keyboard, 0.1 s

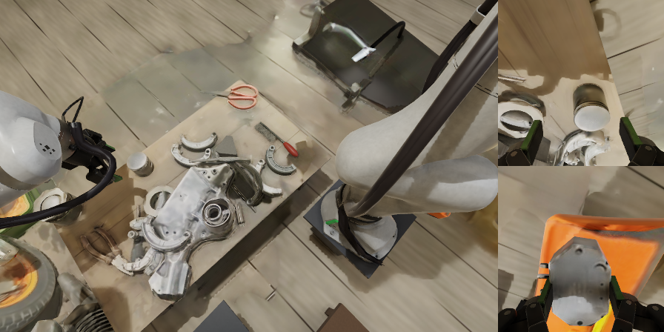R 655 714 432, 0 100 1, 95 1 -31, 66. L -382 665 282, 20 97 9, -39 0 92, 91. Camera 767, 0 92 39, 100 0 0

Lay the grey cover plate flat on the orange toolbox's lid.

R> d6 f5 s4 x40 L> d5 f6 w4 x1
